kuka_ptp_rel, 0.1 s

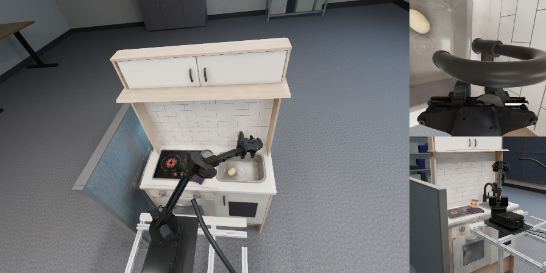R joints -46 44 -27 38 54 21, 398 -310 97, 57 5 -82, 82 8 57, 23. Camera -194 -258 829, 66 18 -73, 13 -98 -12

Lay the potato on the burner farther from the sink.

PTP_REL {A1 -0.69, A2 -1.41, A3 2.17, A4 -5.44, A5 1.69, A6 -1.56}
GRIP(23.7)
